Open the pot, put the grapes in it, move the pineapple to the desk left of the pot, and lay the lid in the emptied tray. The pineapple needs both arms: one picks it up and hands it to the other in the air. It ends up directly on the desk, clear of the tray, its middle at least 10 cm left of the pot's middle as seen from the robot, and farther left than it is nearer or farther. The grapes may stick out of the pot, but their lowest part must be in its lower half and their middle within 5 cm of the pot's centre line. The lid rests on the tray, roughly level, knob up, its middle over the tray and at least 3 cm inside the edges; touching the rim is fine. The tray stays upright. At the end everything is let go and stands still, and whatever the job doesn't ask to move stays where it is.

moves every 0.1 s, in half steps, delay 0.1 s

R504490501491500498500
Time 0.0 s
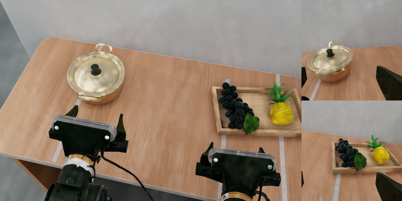C556 R552649322523535591597489480100 L472641339511526596598511485100

R509480504485502497500
R522460513468502495500
R534446523455502492500
R553442541442500491495
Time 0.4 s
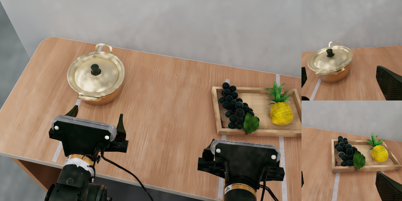C556 R553645324523545586597488481100 L472641339511526596598511485100

R564448555435498493495
R576468573433492501494
R583486583432490508500
R598514586435486511495
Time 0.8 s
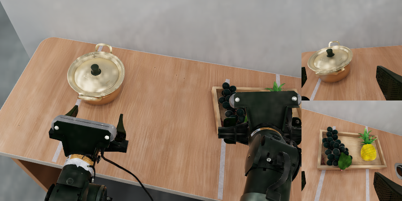C556 R564636334524572565597479488093 L472641339511526596598511485100

R602536587438484516500
R602560577445482521495
R597572566450484524500
R583574547460486522500
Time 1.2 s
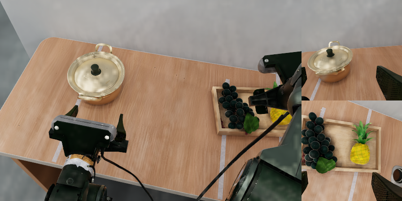C556 R582643349512592537599487502087 L472641339511526596598511485100

R567570534468486522500
R548556520477490518500
R534542513485492514500
R515524505492496508500
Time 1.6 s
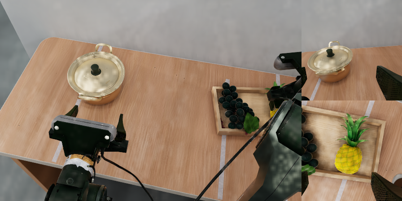C556 R592654354501598521600497509086 L472641339511526596598511485100

R506510501495498505500
hold
hold
hold
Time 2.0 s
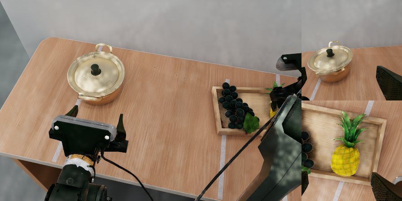C556 R594657355498598518599500511086 L472641339511526596598511485100

hold
hold
hold
hold
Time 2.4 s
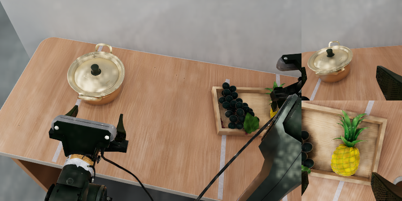C556 R594657355497598517599501511086 L472641339511526596598511485100

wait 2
R501516504500508500500
R502532508498516499500
R503562512496524499500
R506586517494530499500
R504584516495522497500
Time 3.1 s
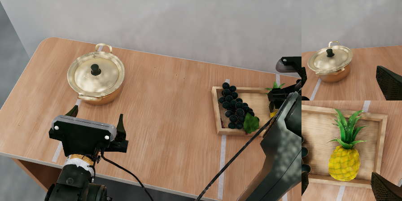C556 R595661356497599517600503504086 L472641339511526596598511485100

R503572512497512497500
R502550508
R501536506
R501522504
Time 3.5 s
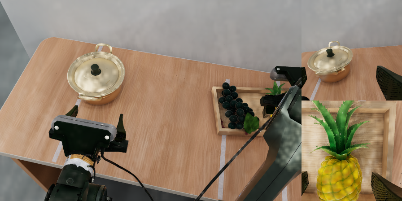C556 R595674357498599515600503494086 L472641339511526596598511485100

R500512502
R500506500
R500504500
R500504498
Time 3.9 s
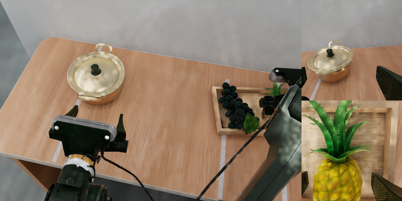C556 R595675358498599515600503493086 L472641339511526596598511485100

R500504498
R500502500500500498460
R500500500500500500460
R500500500500500500460
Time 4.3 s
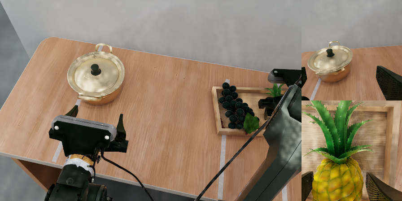C556 R595676358499599514600502494071 L472641339511526596598511485100

R500500500500500500474
R500500500500500500475
R500500500500500500475
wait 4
R500480500 L504492507501500496500
R500462500 L508486515500502492500
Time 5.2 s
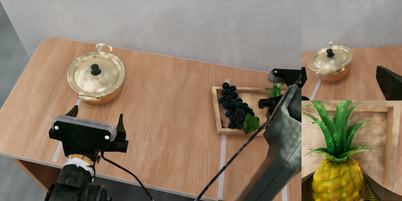C556 R595676358499599514600501494056 L472642339511526596598511485100

R498418500506502501490 L521472530502504483495
R497380503512502499490 L532458542504508474495
R471364515526508504490 L556450555504514464492
R445364527538512512490 L574448563502520456494
